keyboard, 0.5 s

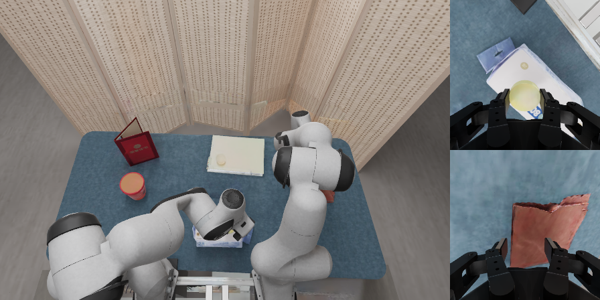R 419 1183 608, 27 90 -34, 96 -27 6, 50. L 32 1107 297, 0 100 0, -70 0 -71, 40. Camera 1261, 1 86 52, 100 -1 0

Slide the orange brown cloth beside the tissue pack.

R> d1 f29 w1 L> f23 x39
